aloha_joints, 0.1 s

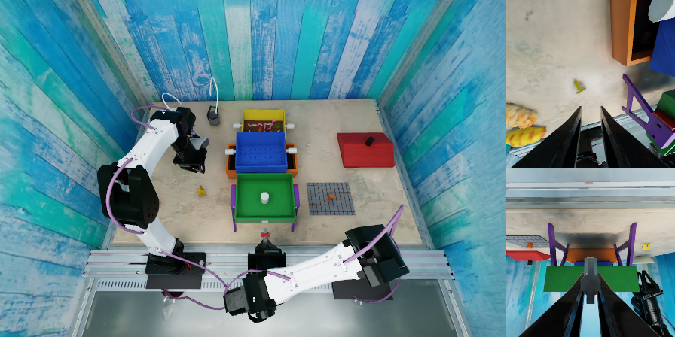R joints 106 107 77 -78 48 -66, 41 2 127, 76 1 -64, 0 100 1, 15. L joints -8 100 84 -77 11 4, 297 235 130, -9 -18 -98, -17 -97 19, 26. Camera -108 22 852, 49 3 -87, 1 -100 -2
[-0.132, 1.741, 1.460, -1.349, 0.187, 0.063, 0.28, 1.852, 1.868, 1.344, -1.356, 0.834, -1.149, 0.16]

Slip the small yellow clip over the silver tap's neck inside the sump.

[-0.111, 1.863, 1.510, -1.402, 0.144, -0.127, 0.27, 1.852, 1.867, 1.344, -1.356, 0.834, -1.149, 0.00]
